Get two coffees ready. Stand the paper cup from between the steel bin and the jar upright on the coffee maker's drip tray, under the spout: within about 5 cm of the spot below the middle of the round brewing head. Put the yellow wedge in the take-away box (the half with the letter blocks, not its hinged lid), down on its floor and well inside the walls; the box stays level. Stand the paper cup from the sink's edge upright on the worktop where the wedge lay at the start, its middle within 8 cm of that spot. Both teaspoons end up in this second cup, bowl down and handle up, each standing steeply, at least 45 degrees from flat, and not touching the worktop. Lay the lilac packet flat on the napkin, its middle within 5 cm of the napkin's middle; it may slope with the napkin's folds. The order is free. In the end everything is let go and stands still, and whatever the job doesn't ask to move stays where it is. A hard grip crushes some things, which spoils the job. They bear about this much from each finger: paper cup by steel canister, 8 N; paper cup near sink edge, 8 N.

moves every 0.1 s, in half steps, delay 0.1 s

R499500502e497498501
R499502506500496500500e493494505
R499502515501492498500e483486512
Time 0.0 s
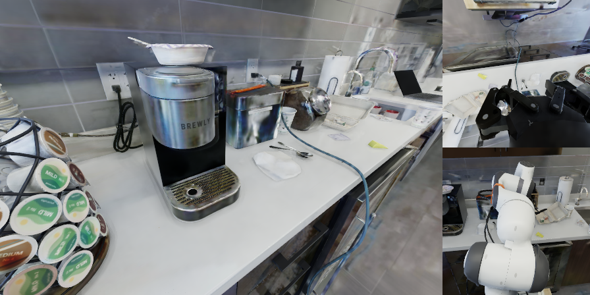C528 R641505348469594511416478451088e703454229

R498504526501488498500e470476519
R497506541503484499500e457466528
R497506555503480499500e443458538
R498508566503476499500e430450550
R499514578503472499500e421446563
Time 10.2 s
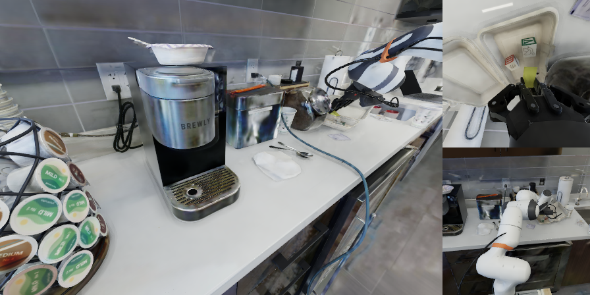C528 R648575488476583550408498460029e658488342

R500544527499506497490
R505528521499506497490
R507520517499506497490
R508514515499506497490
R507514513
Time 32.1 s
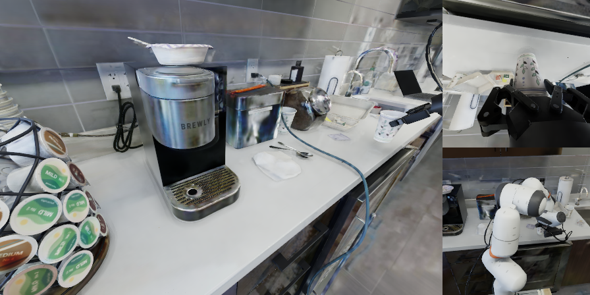C528 R668563420450570552427499431081e678444300

R504514504504500502500
R508518511
R512512517504504504500
R514514525504506504500
R519516530504508506500
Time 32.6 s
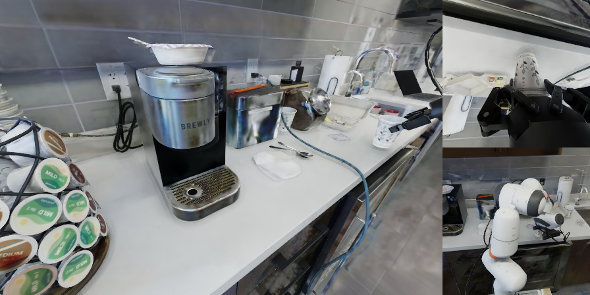C528 R666567416449570550430500428081e678444299

R520518532504508506500
R519516534504510506500
R520516535504510506500
R519514537504510504500
R521512538504510504500
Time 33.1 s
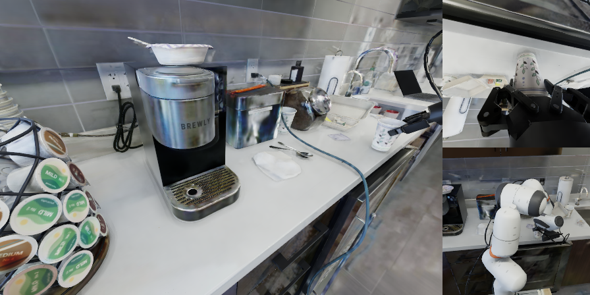C528 R666570416448570550430499428081e678444301

R521512538504510504500
R523508539503510504500
R523506539503510504500
R522502540503510504500
R522502540503510504500
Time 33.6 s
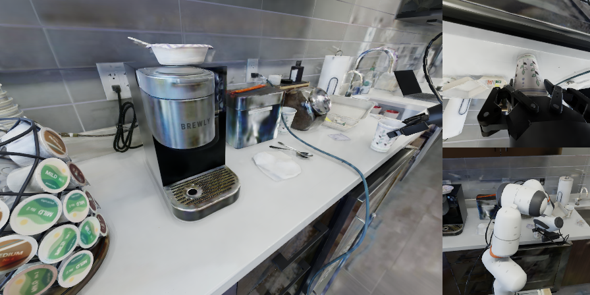C528 R666571415448570550430499428081e679445302

R522502540503510504507
R522502540503510504507
R523502539503510504506
R520502531504508502500
R515504519
R507502508
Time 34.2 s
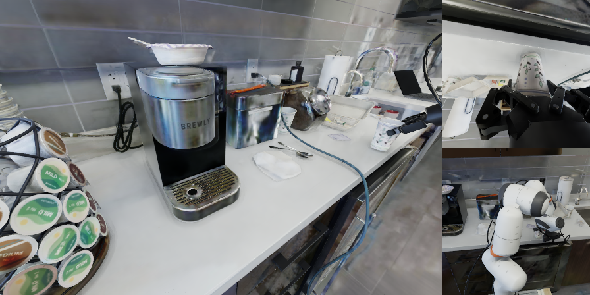C528 R669571420449568553427499431088e680446304

hold
R499496497
R497496496
R497496496
R497496496
R498496495
R498496495
R498496495
R498496495
R498496495
R500496496
R501498494
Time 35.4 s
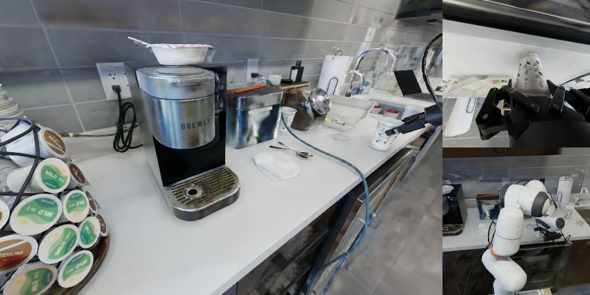C528 R669571421449568553427500431088e680447305

R501500494
R499502493
R500502496
hold
hold
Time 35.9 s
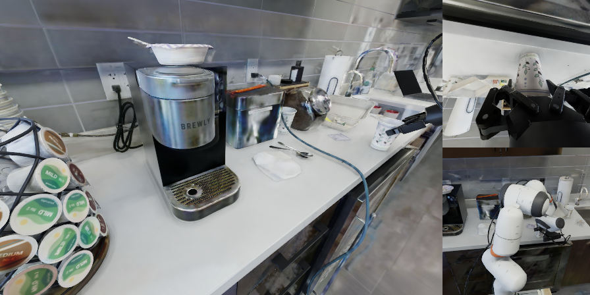C528 R669571421449568553427500431088e680446304

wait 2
R514500480
R528500463
R545496442
R552490428
R540486439
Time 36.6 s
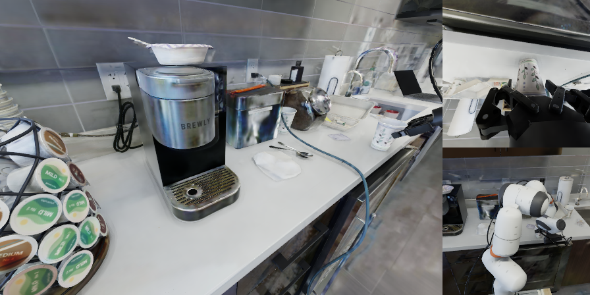C528 R674572415451569554426500433088e679445301

R530444450
R518404460501494503500
R499372479494498499500
R480356495486506497500
R452392516476514495500
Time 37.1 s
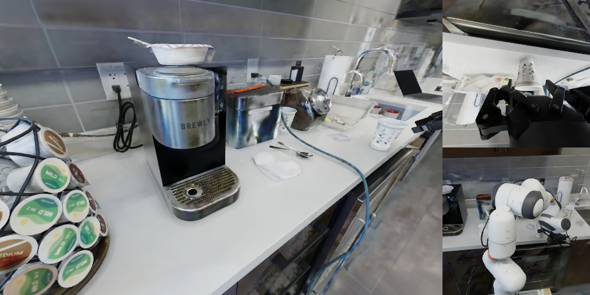C528 R680557410452569554426501433088e677441290

R430438532471518492500
R433478540471518490500
R434502556471520487500
R439508568469524486500
R448510572471522490500
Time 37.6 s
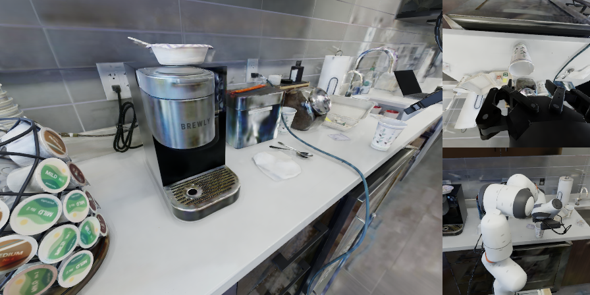C528 R667548414463581545419496441088e671439284

R441516580471524490500
R439524586470526489500
R450526578473524491500
R445538578471526490500
R445550578468528488500
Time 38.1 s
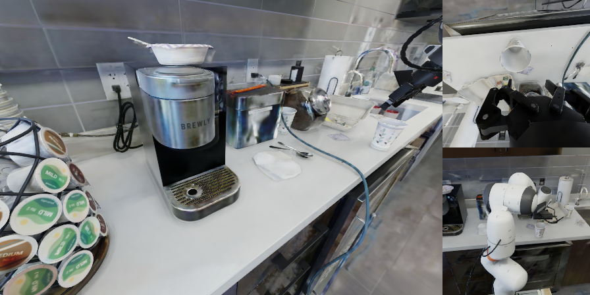C528 R656549423476591535412495453088e672442293

R458548566471524490500
R460560565471524490500
R467574562468526488500
R474570556471524490500
R474576556472524488500
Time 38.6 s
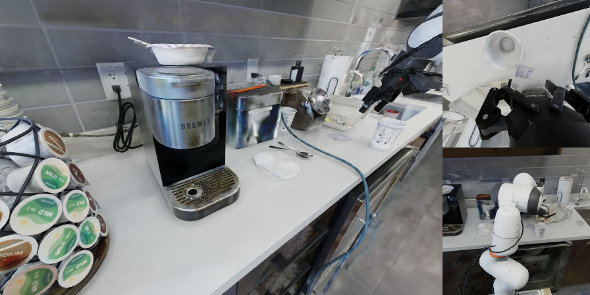C528 R647558429486597521406494466088e671448307

R478576552473522486500
R483572547475520487500
R486566545479518487500
R496550538485514490500
R498542535487514491500
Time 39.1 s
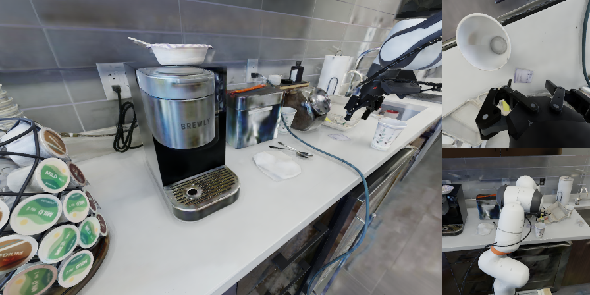C528 R642568434492599509403495476088e669455319

R501538530488514489500
R502536528488512489500
R500536527489510490500
R501536525489510490500
R503536524491510491500
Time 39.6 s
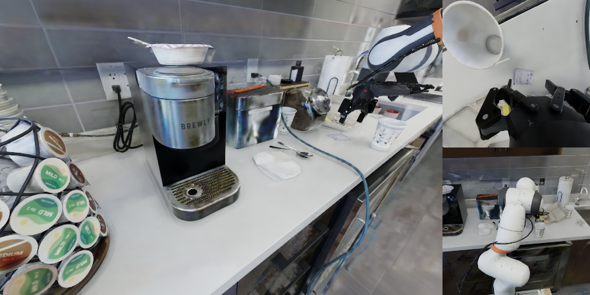C528 R640571435495600504402496480088e667460324

R503536524491510491500
R506532523491510491500
R508528520493508492500
R511522519496506491500
R512520515497506492500
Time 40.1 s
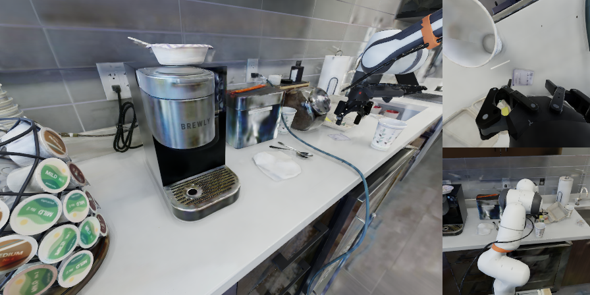C528 R639574437496600501402496482088e666463327

R512518513497506492500
R512518513496506494500
R508516511496504494500
R505512512
R503506508
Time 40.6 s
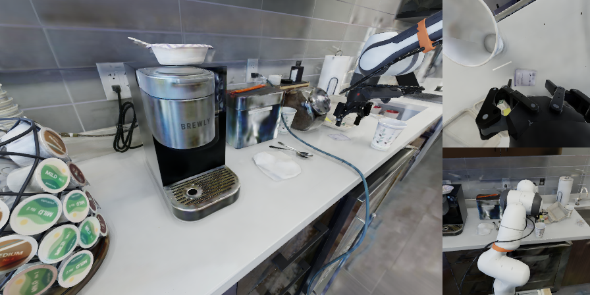C528 R640576438499600500401499484088e666465329

hold
hold
R499496497
R500496496
R500498496
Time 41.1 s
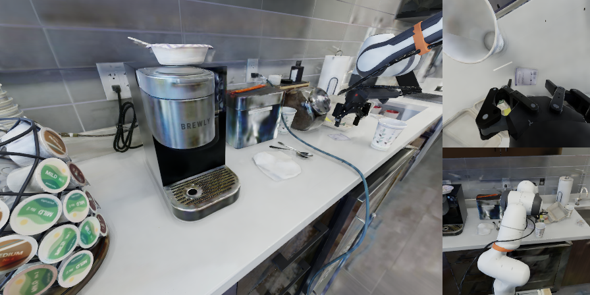C528 R640576439500600500401500485088e665466330

R500498496
R500498496
R500498496
R500498496
R502498496
R502498496
R502498496
R502498496
R502498496
R502498496
R502498496
R500500496
R500500496
R500500496
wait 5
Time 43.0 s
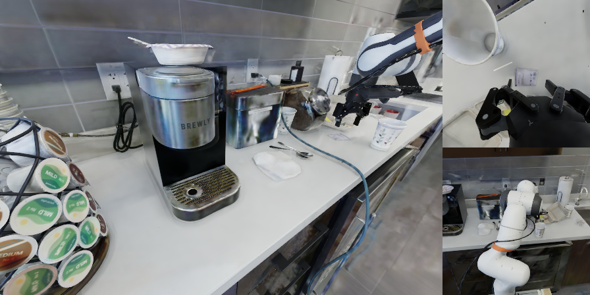C528 R641576438500600499401500485088e665466330

hold
R498524508502504501500
R496544516502508501500
R495544518502508501500
R492554521502508501500
R488554523501508503500
R489552526502506501500
R489542526504506502500
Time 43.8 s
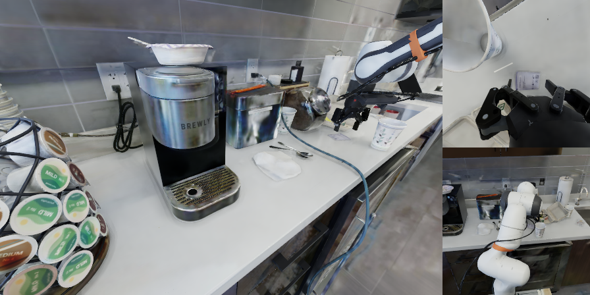C528 R641583438500600499401500488088e665468331

R489536526504504502500
R489532526
R490532524
R492528525
R492528525
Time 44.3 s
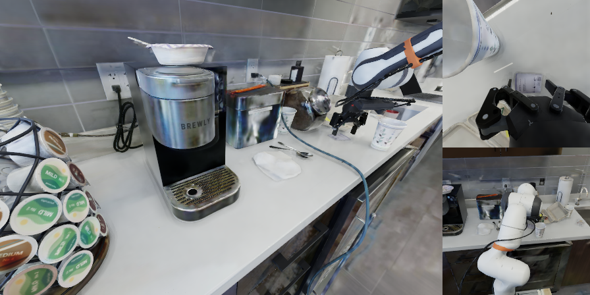C528 R641587438500600499401500488088e665470333

R492528525
R490528524
R490526524
R490522524
R490518524
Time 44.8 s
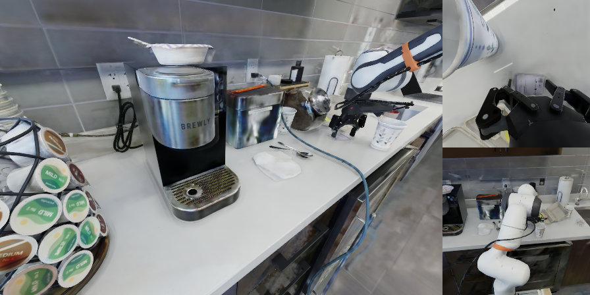C528 R641590438500600499401500488088e664471334

R490516524
R492514525
R492512521
R495510515
R497506510499502502460
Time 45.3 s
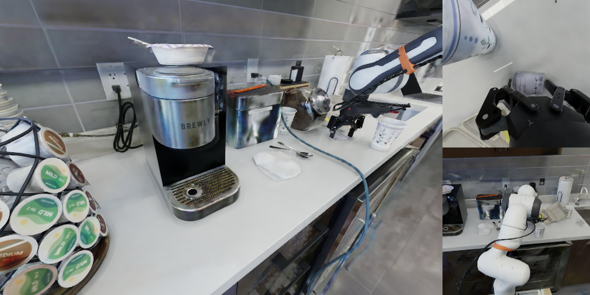C528 R640592440500600500401500489088e664473335

R500502504499502502460
R500498500499502502460
R502500492497500501460
R503500490497500501460
R503500490497500501460
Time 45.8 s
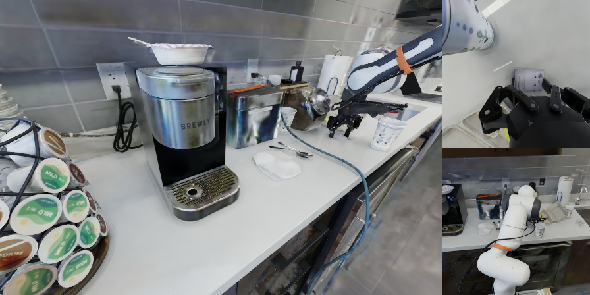C528 R639591442499600501401499490073e664474336

R503500490497500501460
R503500490
R503500490
R503500490
R503500490
R503500490
R503500490
R503500490
R503500490
R503500490
R503500490
R502500492
R500502491
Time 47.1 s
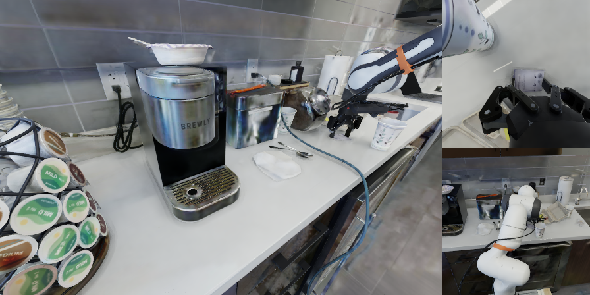C528 R640591442499600500400499491073e664474336

R499502493
R499502493
R498502495
R500502496
hold
hold
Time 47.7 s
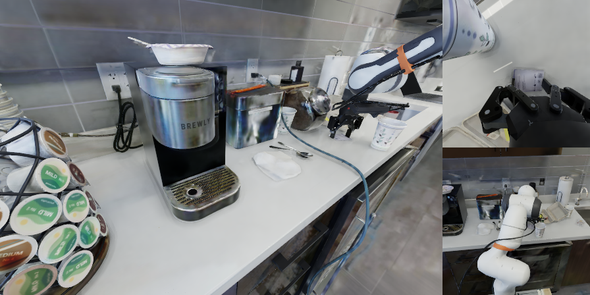C528 R640591441499600500400499490073e664473335

hold
R498476499
R497452501
R486412493
R475374492503496499490
R451386477504492500490
R430414465504488500490
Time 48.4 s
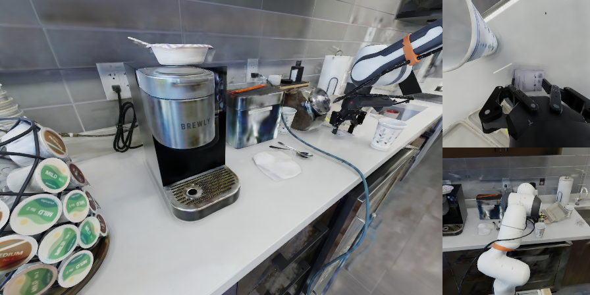C528 R638580438499600498401499489073e663469332

R418448454504486500490
R438472467503490499490
R442482468505490498490
R441482470507492499490
R430480467507490499490
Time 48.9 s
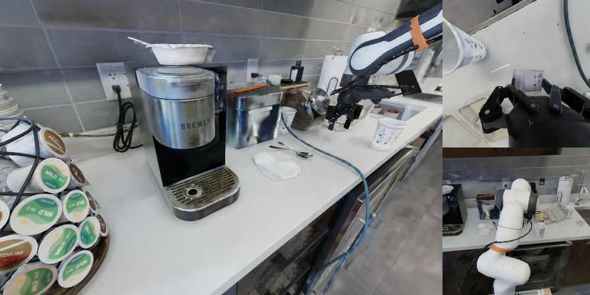C528 R625576428499600496402498481073e660463326

R441478479509492500490
R437476479509494500490
R433476477511494501490
R424476473511492501490
R439478483512496499490
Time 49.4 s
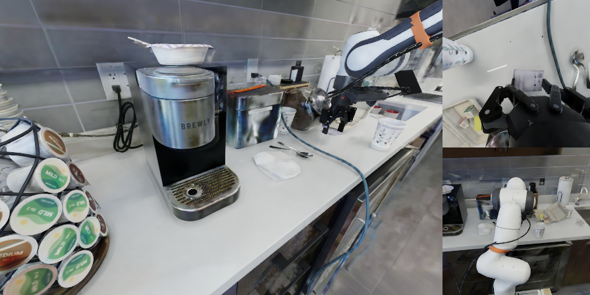C528 R613576419499600495404498473073e657460322

R436478481512496499490
R432478479512494499490
R423478475512494499490
R438476484512496499490
R436476485512496499490
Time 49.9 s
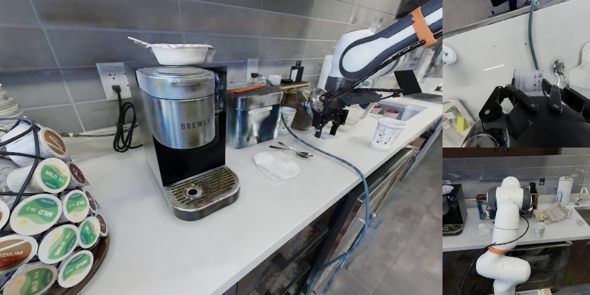C528 R601575410499600495406497466073e654458319

R434476484512494499490
R424478477512492499490
R438478489512496499490
R435478487512496499490
R431478485513494500490
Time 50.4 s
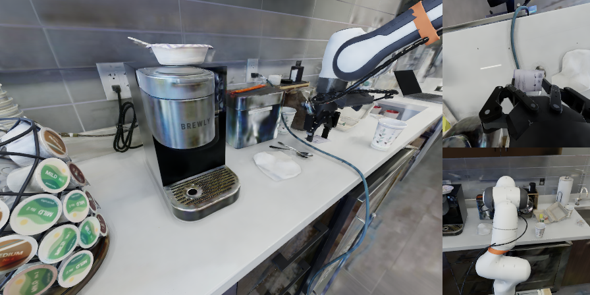C528 R590575402499600494408496461073e651457316

R423478479514492498490
R437478488514494498490
R433478486514494498490
R429478484513494500490
R420478480513494500490
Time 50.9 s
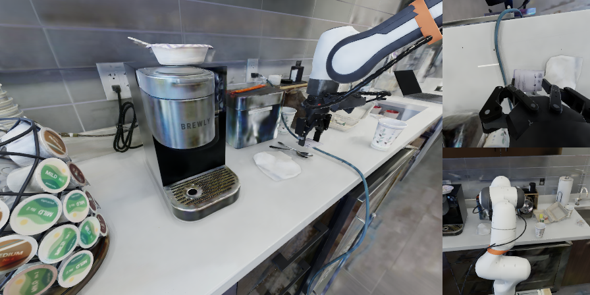C528 R578575394499600494411497454073e647457314

R435478492513496500490
R431478490513496500490
R428478488513494502490
R417478483513492502490
R429478493513496502490
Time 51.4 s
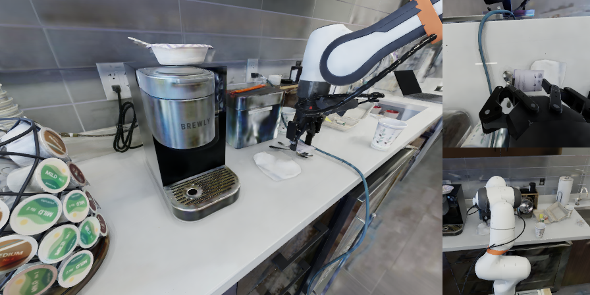C528 R567574385500600494415497448073e644457312

R425484493513496502490
R425490498511496501490
R424492500511496501490
R436492512511498501490
R448506523511500501490
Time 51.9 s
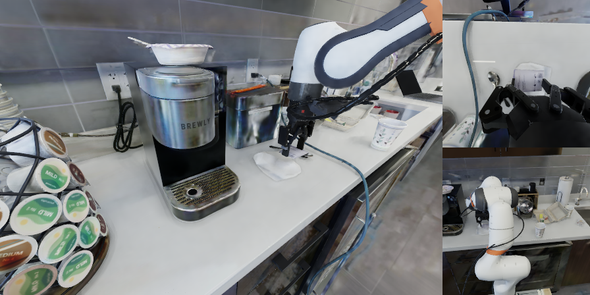C528 R558575377500600495418497443073e641457311

R459516533511502501490
R462522535510504503490
R461516536512504504490
R463512537512504504490
R463508537512504504490
